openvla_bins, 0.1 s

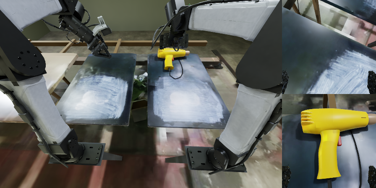R 178 -278 539, 20 -15 97, 98 4 -19, 93. L -179 -223 493, 55 31 78, 38 73 -56, 93. Camera 453, -2 -58 -81

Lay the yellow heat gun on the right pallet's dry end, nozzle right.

127 128 128 128 128 128 255 128 128 128 128 128 128 255
